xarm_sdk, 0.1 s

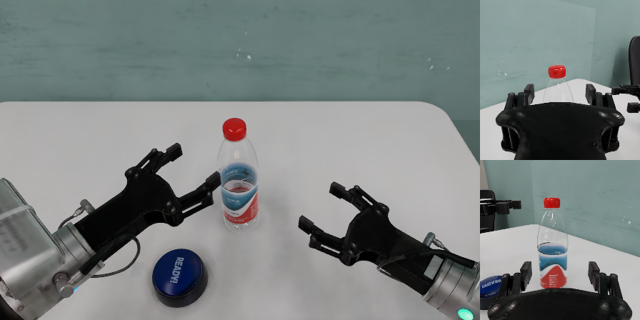R 408 -83 154, 71 70 -4, 70 -71 -2, 66. L 438 88 213, 70 -71 -1, -71 -70 0, 66. Camera 180 25 501, 68 0 -73, -4 -100 -4
right.set_servo_cartesian([408.3, -82.7, 154.4, -158.4, -87.7, 23.1])
right.set_gripper_position(844)
left.set_servo_cartesian([438.0, 87.8, 213.4, -166.0, -89.5, -59.5])
left.set_gripper_position(844)

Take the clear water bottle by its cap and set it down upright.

right.set_servo_cartesian([408.3, -82.6, 154.6, -159.7, -87.5, 24.4])
right.set_gripper_position(849)
left.set_servo_cartesian([432.2, 93.2, 213.5, -157.7, -89.6, -67.8])
left.set_gripper_position(850)
